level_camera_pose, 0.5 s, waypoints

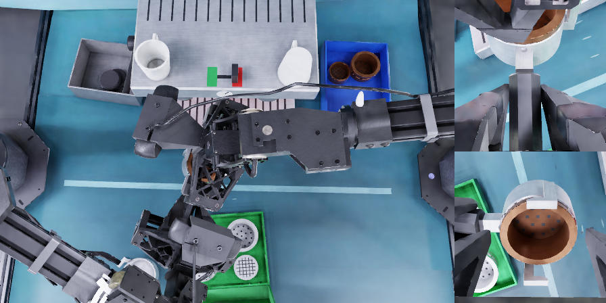R -43 616 157, -33 94 10, 28 -1 96, 67. L -66 657 100, 7 52 85, 90 34 -27, 20. Camera 801, -1 96 27, 100 1 0
R489654289467594510528499596067 L483664275507552585590534473020

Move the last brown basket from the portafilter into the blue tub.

R489657289469595511529499596067 L483664275507551585590534473000
